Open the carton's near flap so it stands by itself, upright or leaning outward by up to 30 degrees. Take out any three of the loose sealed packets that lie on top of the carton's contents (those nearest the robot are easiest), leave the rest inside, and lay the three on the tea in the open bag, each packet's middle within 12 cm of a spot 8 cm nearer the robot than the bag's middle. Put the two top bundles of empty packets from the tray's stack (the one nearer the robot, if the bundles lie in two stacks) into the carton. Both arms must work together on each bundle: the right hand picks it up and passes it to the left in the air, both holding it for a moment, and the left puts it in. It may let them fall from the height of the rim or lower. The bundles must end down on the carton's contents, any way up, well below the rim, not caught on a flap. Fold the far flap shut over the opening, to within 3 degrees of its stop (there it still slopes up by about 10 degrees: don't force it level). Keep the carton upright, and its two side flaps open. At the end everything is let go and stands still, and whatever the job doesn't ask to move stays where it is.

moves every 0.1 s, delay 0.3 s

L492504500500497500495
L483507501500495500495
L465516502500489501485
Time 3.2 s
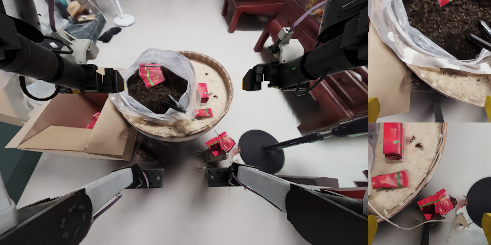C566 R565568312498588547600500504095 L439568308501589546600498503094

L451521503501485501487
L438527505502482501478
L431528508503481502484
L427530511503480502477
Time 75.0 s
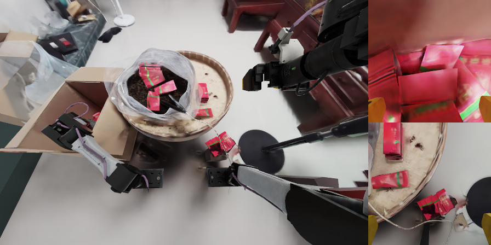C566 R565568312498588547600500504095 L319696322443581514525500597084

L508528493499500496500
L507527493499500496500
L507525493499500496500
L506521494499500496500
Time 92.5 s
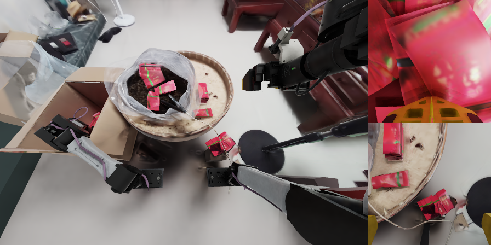C566 R565568312498588547600500504095 L336703313474596512542500591000

L500500500500500500500
L500500500
L500499500
L501499499
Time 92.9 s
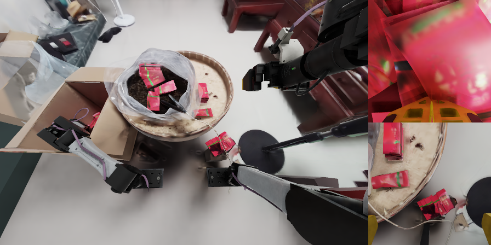C566 R565568312498588547600500504095 L336705313474596513542499591000

L501498499
L502497499
L502496499
L502495499
L502494499
L503493499
L503492499
L503492499
L503492499
L503492499
L506492493
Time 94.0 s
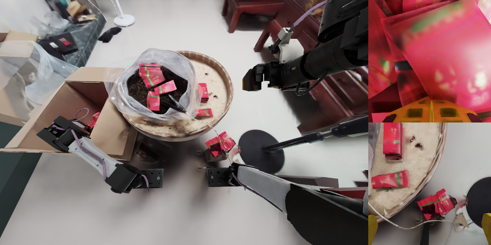C566 R565568312498588547600500504095 L336705313474596513542499591000

L508493488
L510495485
L506495485
L505495485
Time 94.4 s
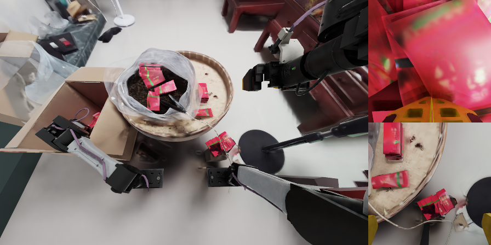C566 R565568312498588547600500504095 L337705312474596513542499591000

L505494486
L505493486
L506493487
L500493493501500503500
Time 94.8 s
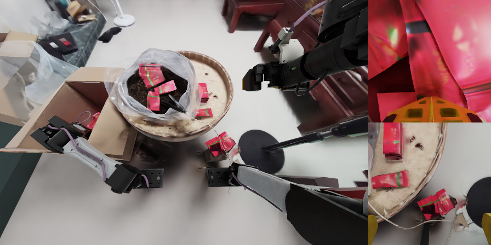C566 R565568312498588547600500504095 L342706306476596512542499591000

L497492496502501504500
L492489500503501505500
L493489500503501505500
L489488503503500505500
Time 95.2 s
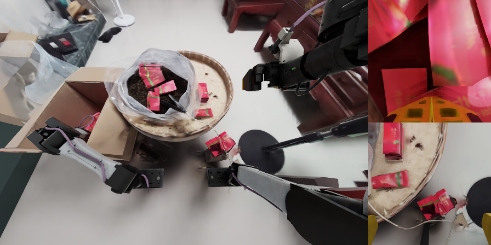C566 R565568312498588547600500504095 L348708300479597510542500591000

L491489502502500505500
L493490500502500504500
L495492498502500504500
L496493496501500503500
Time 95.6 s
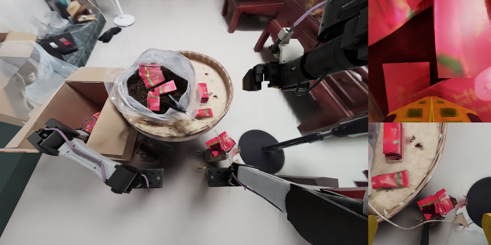C566 R565568312498588547600500504095 L349709298478597511542499591000

L497495495
L497495496
L497496496
L497496496
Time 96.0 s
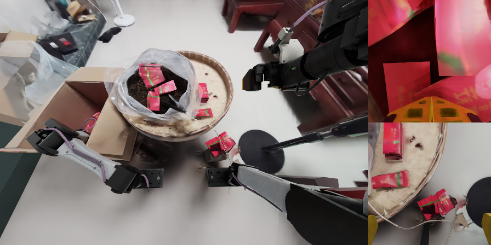C566 R565568312498588547600500504095 L349709298476596513543498590000

L497496496
L500500500500500500500
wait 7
L490483510499499500500
L479467520497499499500
L469466530
L460467538
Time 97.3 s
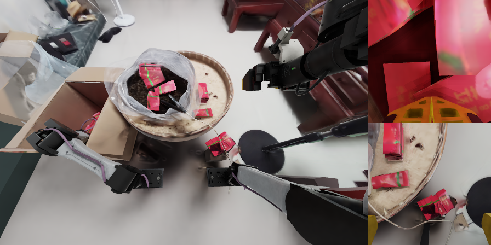C566 R565568312498588547600500504095 L349709298475596514543498590000

L469478535
L491504520498499498500
L511531504496499493500
L520545495495499492500
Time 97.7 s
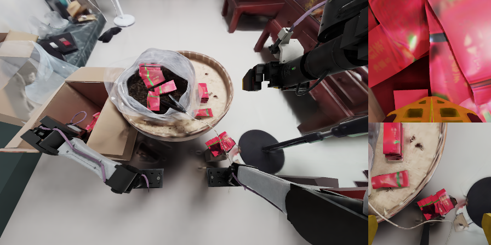C566 R565568312498588547600500504095 L336698307472595514543499590000

L516543497496499494500
L507524501498499498500
L501511504
L503511500
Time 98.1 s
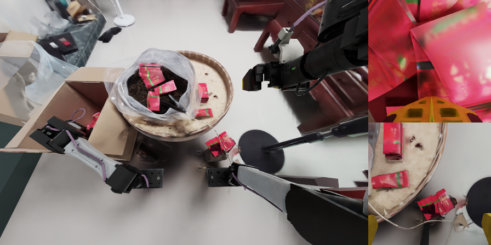C566 R565568312498588547600500504095 L335703309475596512543500590000

L505512496
L507513493
L510513491
L512514488
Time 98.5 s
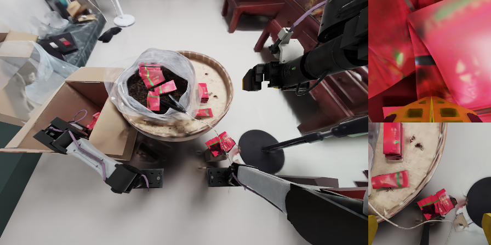C566 R565568312498588547600500504095 L336705309476596511543500590000

L514515484
L516516480498499497500
L518517476497499496500
L522518472496499495500
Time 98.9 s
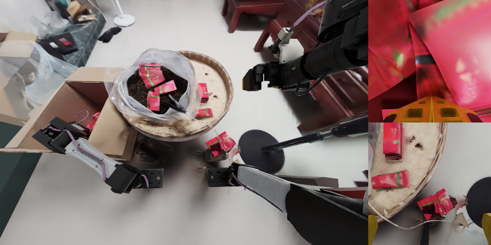C566 R565568312498588547600500504095 L336705309472595514543499590000

L525519468494499494500
L524520471493499493500
L525521471493499492500
L527521473493499492500
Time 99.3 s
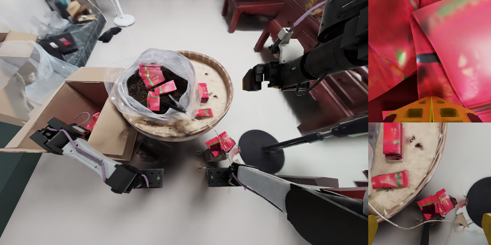C566 R565568312498588547600500504095 L336705307469593518543497590000

L529521472493499491500
L529521475493499491500
L527519480494500492500
L514511490497501497500
